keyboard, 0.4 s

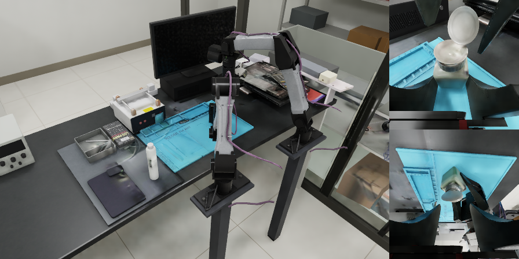R 130 722 1162, 2 100 -1, 71 -2 -71, 63. L 123 817 1149, 9 13 99, 100 0 -9, 53. Camera 846, 0 62 78, 100 0 0

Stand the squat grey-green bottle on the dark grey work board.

R> d44 r48 w43 i5 q11 l3 x1 L> a27 r29 s24 q4 x41
